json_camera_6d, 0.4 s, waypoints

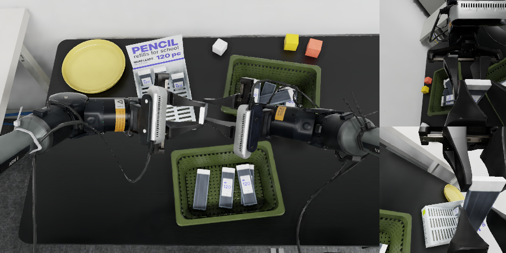R 38 -29 681, -89 -15 42, 7 -98 -21, 31. L 13 -22 639, 94 0 34, -8 97 22, 31. Camera 847, -4 -42 -91
{"right": {"position": [0.038, -0.029, 0.681], "rotation": [-0.442, 0.157, -0.883, 0.071, -0.975, -0.209], "gripper": 0.031}, "left": {"position": [0.013, -0.022, 0.639], "rotation": [0.333, 0.232, -0.914, -0.079, 0.973, 0.218], "gripper": 0.031}}

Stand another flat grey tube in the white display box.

{"right": {"position": [0.038, -0.029, 0.681], "rotation": [-0.437, 0.155, -0.886, 0.068, -0.976, -0.205], "gripper": 0.046}, "left": {"position": [0.013, -0.022, 0.639], "rotation": [0.330, 0.230, -0.915, -0.079, 0.973, 0.216], "gripper": 0.022}}
